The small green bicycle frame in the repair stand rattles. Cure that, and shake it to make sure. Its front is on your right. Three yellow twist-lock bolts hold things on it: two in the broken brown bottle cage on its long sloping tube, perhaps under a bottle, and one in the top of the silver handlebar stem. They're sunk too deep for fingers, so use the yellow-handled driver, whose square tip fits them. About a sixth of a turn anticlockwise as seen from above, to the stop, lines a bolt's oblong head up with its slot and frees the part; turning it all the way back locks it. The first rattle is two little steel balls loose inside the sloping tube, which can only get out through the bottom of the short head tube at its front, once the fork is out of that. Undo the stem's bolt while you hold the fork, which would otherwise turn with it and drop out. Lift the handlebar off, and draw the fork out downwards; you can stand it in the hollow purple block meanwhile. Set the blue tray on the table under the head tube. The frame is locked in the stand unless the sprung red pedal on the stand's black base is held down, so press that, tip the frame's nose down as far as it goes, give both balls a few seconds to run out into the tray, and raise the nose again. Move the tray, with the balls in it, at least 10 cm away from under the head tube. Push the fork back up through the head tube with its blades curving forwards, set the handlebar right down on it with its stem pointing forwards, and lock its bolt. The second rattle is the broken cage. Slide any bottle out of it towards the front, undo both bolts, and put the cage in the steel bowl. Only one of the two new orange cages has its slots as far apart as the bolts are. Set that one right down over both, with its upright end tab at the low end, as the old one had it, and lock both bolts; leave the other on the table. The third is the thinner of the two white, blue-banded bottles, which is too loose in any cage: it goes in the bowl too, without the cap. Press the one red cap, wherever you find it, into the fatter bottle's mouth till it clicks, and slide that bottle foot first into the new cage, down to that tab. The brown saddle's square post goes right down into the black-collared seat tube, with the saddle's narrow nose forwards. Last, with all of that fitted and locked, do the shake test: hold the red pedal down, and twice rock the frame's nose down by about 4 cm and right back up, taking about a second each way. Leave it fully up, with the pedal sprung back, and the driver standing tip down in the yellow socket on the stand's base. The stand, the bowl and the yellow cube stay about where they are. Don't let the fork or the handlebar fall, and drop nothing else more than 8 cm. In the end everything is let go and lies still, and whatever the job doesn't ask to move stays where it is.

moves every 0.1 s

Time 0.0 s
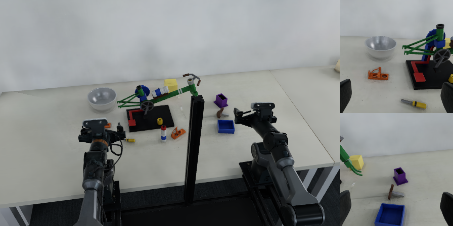C541 R577702486481523595598513516100 L439703462494528596600495507100

R499490512492500499500
R497480523484501498500
R494474534483499496500
R491475539486497495500
R490482538487496495500
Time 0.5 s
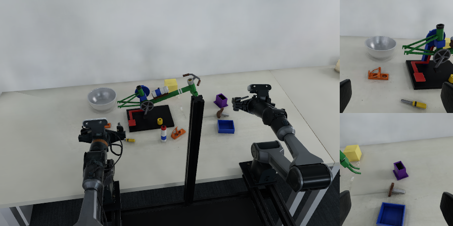C541 R575696496481544588598513514100 L439703462494528596600495507100

R485484537489492492495
R479486536490488489495
R483492525493489491500
R480493521494487489495
R477492520495484487495
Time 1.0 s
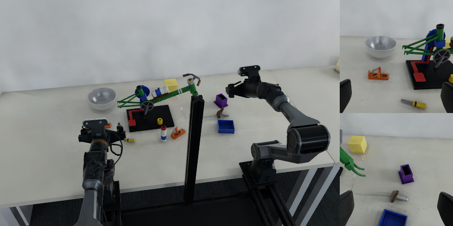C541 R568690508475556579596504527092 L439703462494528596600495507100

R472490521495481486493
R471491520497480484495
R469493518497479484493
R469495517498479484495
R468497517498479484493
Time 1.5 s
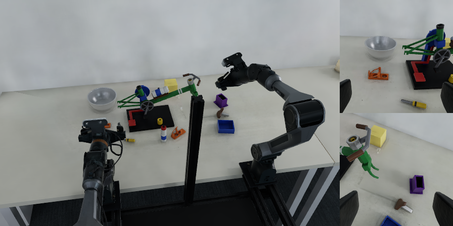C541 R556687515467565568584488553081 L439703462494528596600495507100

R468500516498479484495
R467499515500479484493
R466501514500478484495
R465502514500478484493
R465504513500478484495
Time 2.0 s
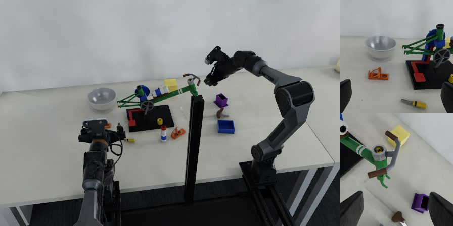C541 R541687521462573556561475575070 L439703462494528596600495507100

R465506511500479484493
R464507510501479484495
R464509508501479485493
R463510507501478485495
R463512506501478485493
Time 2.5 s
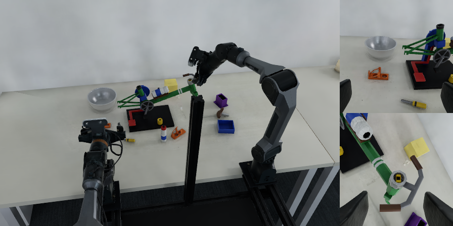C541 R526689525461580545531465588059 L439703462494528596600495507100

R462513505501478485495
R462514503502478485493
R462515501502478486495
R465516499502479487493
R470515498502482488495
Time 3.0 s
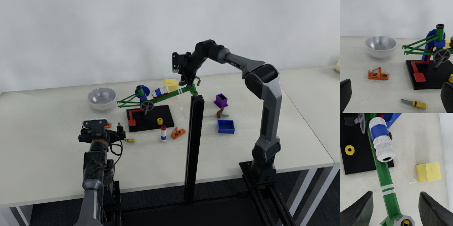C541 R510695526463586535497461592049 L439703462494528596600495507100

R476514498502485489500
R485509499501490493500
R488508500501492494495
R489507499501492495495
R489508499501493495500
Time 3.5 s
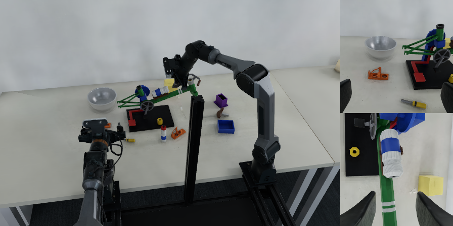C541 R503698525466589531482461590043 L439703462494528596600495507100

R490508499501493495500
R491507499501494495500
R492506499501494495500
R492506499501495495500
R493506500501495496500
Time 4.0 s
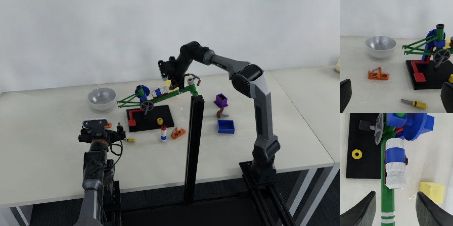C541 R499700524467590530474461589043 L439703462494528596600495507100

R495505500501496497500
R498504501500497497500
R499502501
R500502501
R500502501
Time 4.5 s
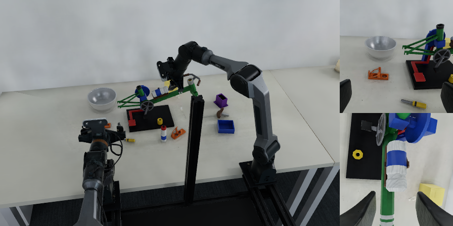C541 R498700524468590529472462588043 L439703462494528596600495507100

R500502501
R500502501
hold
hold
hold
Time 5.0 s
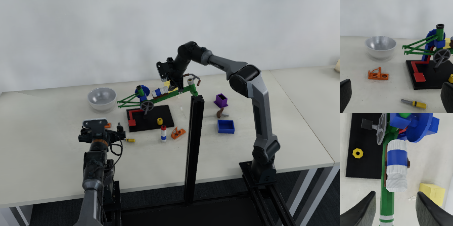C541 R498701524469591529470462588043 L439703462494528596600495507100

hold
R500508505500501501500
R500516510
R498519510
R497519509
R496517508
R495515507
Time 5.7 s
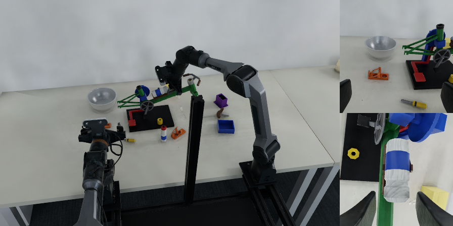C541 R497708527470591529470462587043 L439703462494528596600495507100

R497510505
R499506503
R500503502
R500502501
R500502501500501501460
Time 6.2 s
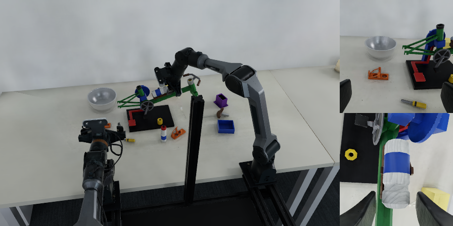C541 R496709527469591529470462587036 L439703462494528596600495507100

R500502501500501501460
R500501501500501501471
R500501501500501501471
R501501501500501501471
R507499502
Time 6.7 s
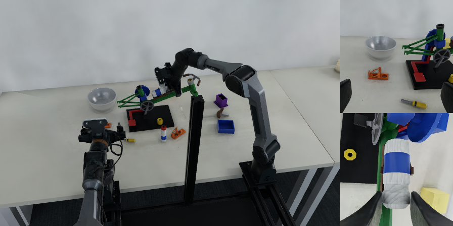C541 R496709527469590530470461587030 L439703462494528596600495507100

R514496504
R519494504
R523493505
R524492505
R524491505
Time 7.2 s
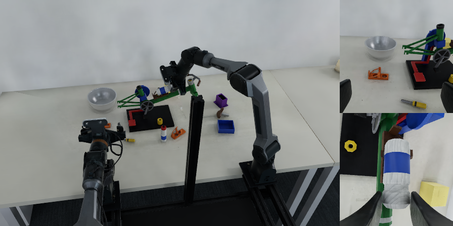C541 R502708529468590529471461588030 L439703462494528596600495507100

R517481501
R511471498500500498490
R510468484503499496490
R512467472506498493490
R513472466507497492490
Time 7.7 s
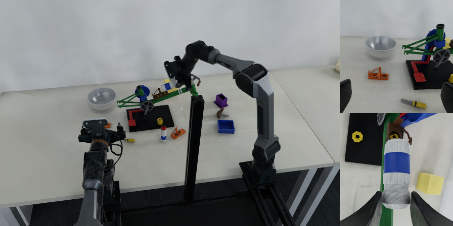C541 R507699524471590532468460586030 L439703462494528596600495507100

R516481462507497491490
R520488461508497490490
R523491461508496489490
R517492473506497492490
R519495475507497492490
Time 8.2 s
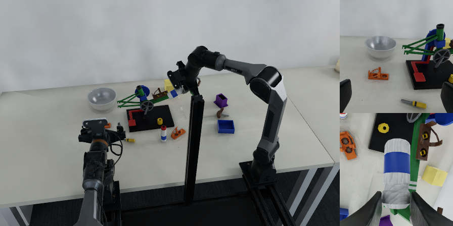C541 R513696510481590538457457579030 L439703462494528596600495507100

R523498472508496491490
R526500467510495489490
R527502469512494489490
R529505471512493488490
R526505478511494490490
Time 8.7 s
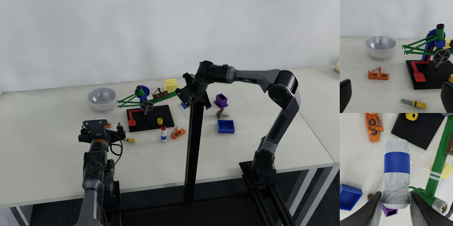C541 R524699496490587548443455569030 L439703462494528596600495507100

R526508481512492489490
R528511481514491487490
R528514483515489486490
R526514487516489486490
R522513492516488486490
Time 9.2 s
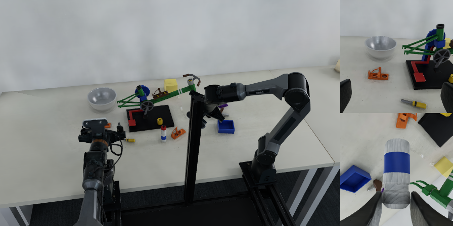C541 R534707488497579561424458550030 L439703462494528596600495507100

R519513495516487487490
R514512498516487487490
R510511499516486487490
R505511500516486487490
R502512501516486487490
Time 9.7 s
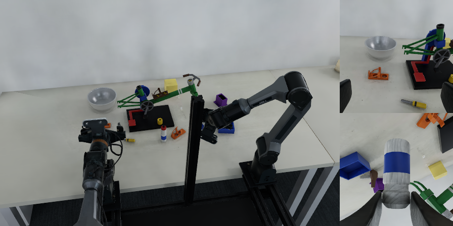C541 R539715485496567574409467525030 L439703462494528596600495507100

R499513501515485486490
R496512502515485486490
R492513501514484486490
R489514500514484486490
R488516500512485487490
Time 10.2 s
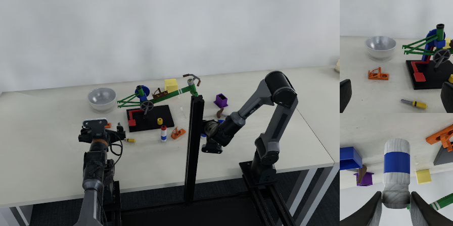C541 R538723484491557582401486499030 L439703462494528596600495507100

R488515500511487489490
R489513500509490491490
R491507500507493495490
R494504501505495497490
R495504502505497498490
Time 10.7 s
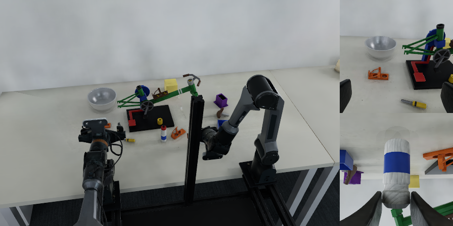C541 R535730483488553584401497487030 L439703462494528596600495507100

R496504502504497499490
R496504501504497500490
R496503501504498500490
R495504501504498500490
R495503501503498500490
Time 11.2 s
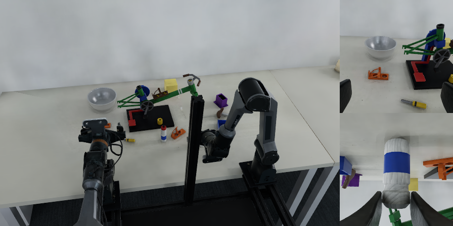C541 R535734483487552585401499486030 L439703462494528596600495507100

R496499501503498500490
R496497502503498500490
R497497501503498500490
R497497501503498500490
R497497501503499501490
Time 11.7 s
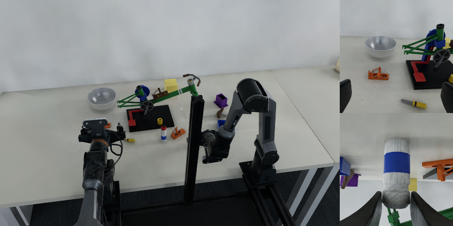C541 R534734483487551585401499485030 L439703462494528596600495507100

R497497501
R497497501
R498497501
R498497501
R499497501
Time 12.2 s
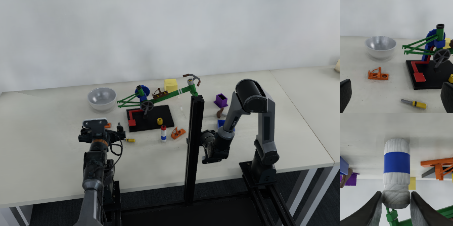C541 R534734483486550585401499484030 L439703462494528596600495507100

R500497501
R500498501
hold
hold
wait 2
R500501501 L499490510493500500500
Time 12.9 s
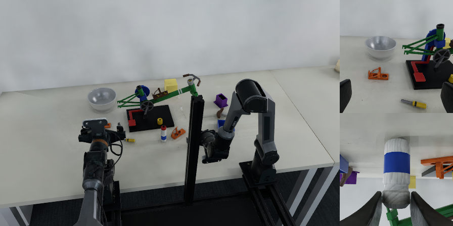C541 R534734484486549586401499484030 L439704462494530595600495507100

R500503501 L498481520485500499500
R500503501499500500517 L503478532483502498500
R500502500499500500517 L508482539485504497500
R501502500499500500514 L510490534489504498500
R502499495 L520501525493507496491
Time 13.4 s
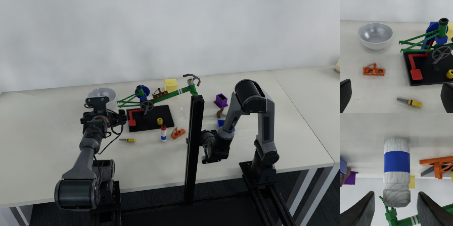C541 R533734484485549586401499483046 L441699474499550586600494505097

R503496489 L529510518496509494491
R504494486 L533515515497511494500
R506492485 L536518509498511493492
R506491485 L537523503499511493492
R506491485 L536525498499511493500
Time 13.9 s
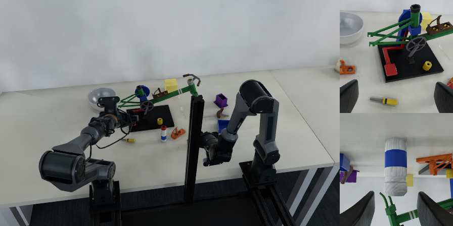C541 R534731478484549586402498483046 L455706478517553583598485489084

R504494490 L536525495499510494490
R502497495 L535526493499509494490
R501499498 L534526493499508494495
L532527495500506498486
L530527498500505501486
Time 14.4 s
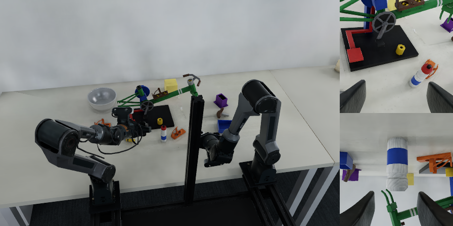C541 R535730476485549586401499483046 L471717475533554577594477475064

L527527500501504503493
L528527505503504505487
L528526509505503507487
L527523511506502507494
L520513510505500504500
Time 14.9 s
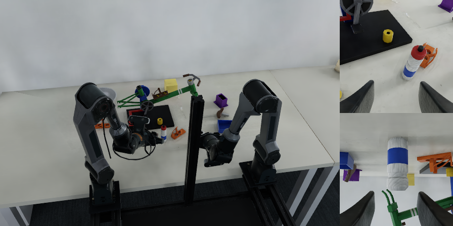C541 R535730476485550586401499484046 L482730477532556576594489468048

L518509509506500503490
L516509508505500502490
L515509508506500502500
L513508507505500502500
L511506506504500502500
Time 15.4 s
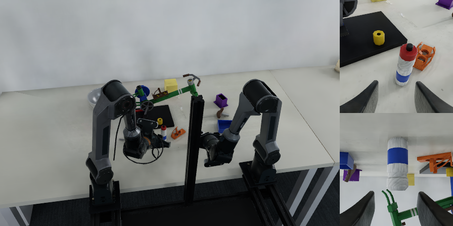C541 R535730476485550586401498484046 L488735479531553579594496466039

L509504505504500501500
L508504504503500501500
L508504504503500501500
L508504504503500501500
L507504503503500501500
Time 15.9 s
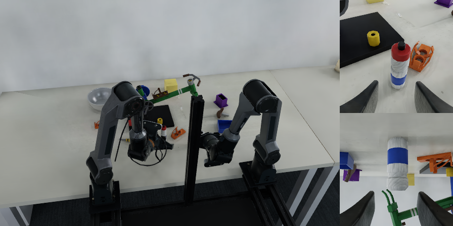C541 R535730476485550586401498484046 L491737481530551581594500465039

L505501503
L503500502
L502499501
L502499501
L502499501
hold
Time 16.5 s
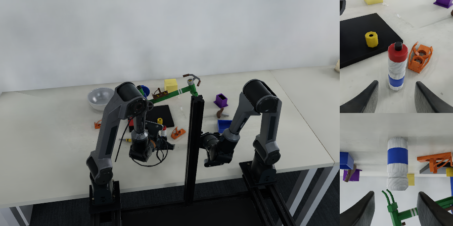C541 R535730476485550586401498484046 L491737481530550581594501465039

hold
hold
hold
hold
R504492505497505505500 L502506508
R508485509495510511500 L504511516501499500500
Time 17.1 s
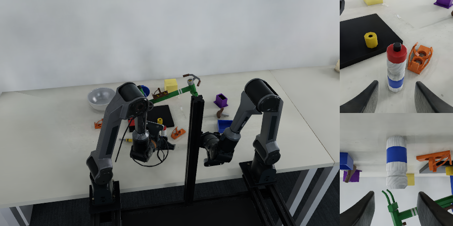C541 R535728477485551585401495486046 L492738482529549582594501466039

R511481512494513515500 L505511518
R512480513494515516500 L506509516
R511481511493515516500 L506507513
R511481510493516517500 L505507512
R509482508492515517500 L503504508
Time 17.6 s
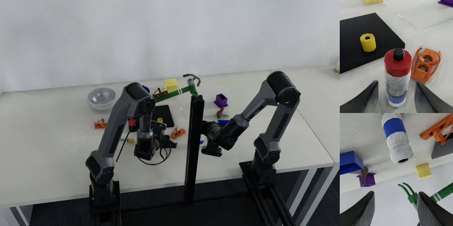C541 R539720481489556582405470508046 L494742488528549583594502467039

R508483507492515517500 L502502504
R505484506491515516500
R503484504491515516500
R499485502490514516500 L500500501499501500461
R497485501490514516500 L500500500499501500461
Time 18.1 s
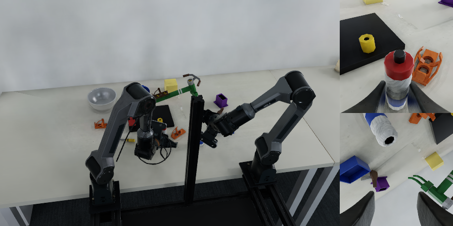C541 R540713482492564577419451532046 L494743489529549583594502466023

R493485499489514516500 L501486500500501499477
R490484498488513517500 L503471499501502499478
R487485497488512516500 L507461497504506499478
R485486496489510514500 L509459494506510499490
R486489497491508511500 L508467493506510500490
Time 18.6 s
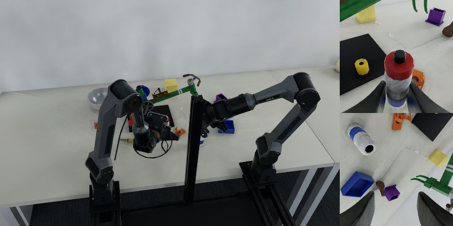C541 R535706481489573567437442553046 L498729489536542583592499460023

R482488496489509512496 L510469491508514501490
R477486495487509514500 L512469491511517502490
R470485493485510516500 L511472492512519505490
R467487493485510515500 L511476493513519507490
R464488494484510514500 L508481495514519509490
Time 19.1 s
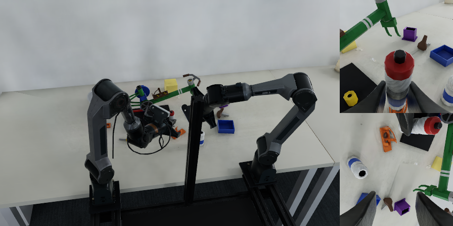C541 R525700478482582555458443571043 L503718488554532578580510441023

R464488495484510514500 L505487496514518510490
R474493497489506510500 L503492496510513508490
R477494499490506509500 L502489494510511506490
R478495501490506508500 L500487494510510505490
R477494501490506508500 L499487494510510505490
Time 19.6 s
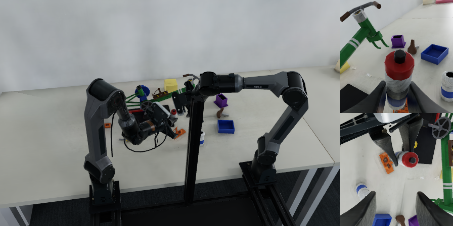C541 R515696477475587543474451583043 L505714487564528571566526430023

R482496501493504506500 L499490495508508504490
R485497503494504505500 L499493495505505502490
R487498504495504505500 L499496496503502501490
R487498505495504505500 L498497497
R488498505495504505500 L498497498
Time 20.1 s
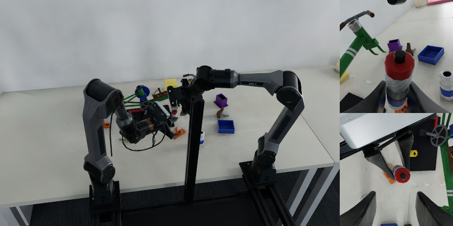C541 R510694477472589537481457589043 L505712486568526569561531428023

R488497505495504505500 L497498498
R489497505495503505500 L498498498
R489498505496503505500 L499499499
R492499504498502503500
R494500503
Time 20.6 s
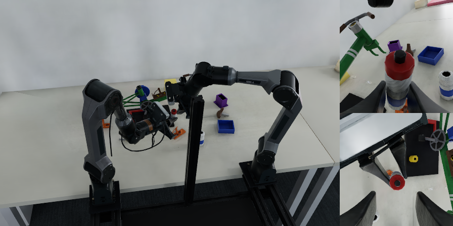C541 R507693477469589533486461591043 L505712485568525569561532428023

R496500503
R497501503
R497501503
R497501503
R497501503
R498500502
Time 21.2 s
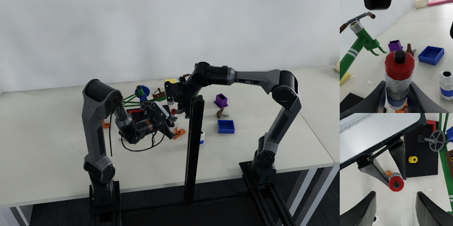C541 R506693478469589533487461591043 L505712486568525569562532428023

R499500501
hold
hold
R498507503
R496513505
R496516505
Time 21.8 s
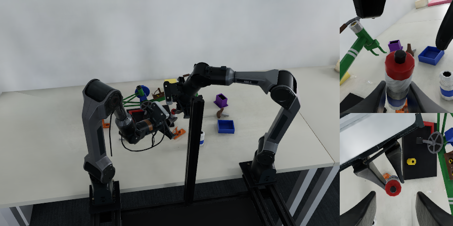C541 R505695479468588534487461591043 L505712486568525569562532428023

R497517504
R498514503
R499513503
R501509502
R501509502
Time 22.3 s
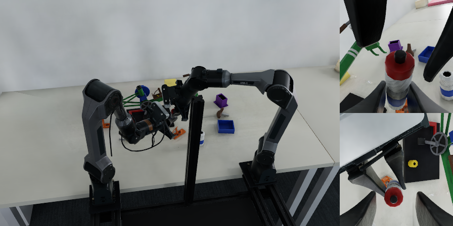C541 R503699481467589533487461591043 L505712486568525569562532428023

R500509502
R500511502
R500510502
R502507501
R503505501
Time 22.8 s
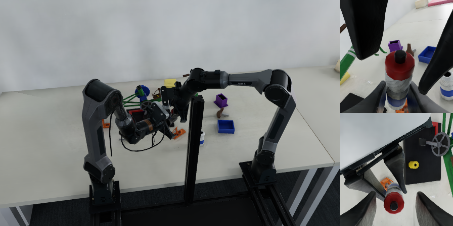C541 R503701481467589533487461591043 L505712486568525569562532428023

R503504500
R503503500
R503503500
R502503500
R502502500500500500460
R501500500500500500460
